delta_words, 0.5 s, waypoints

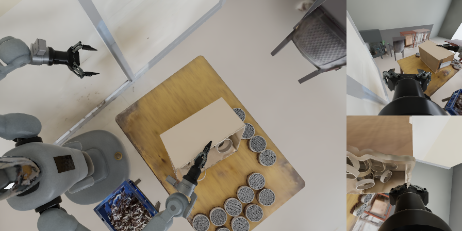R 157 1046 26, 50 11 86, -19 -95 23, 5. L -314 951 357, 80 59 10, 13 0 -99, 101. Camera 1391, 0 99 14, 100 0 0

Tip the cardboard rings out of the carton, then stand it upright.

R right 16 down 7 near 25 tipaway 6 ccw 1 tipleft 3 close 5
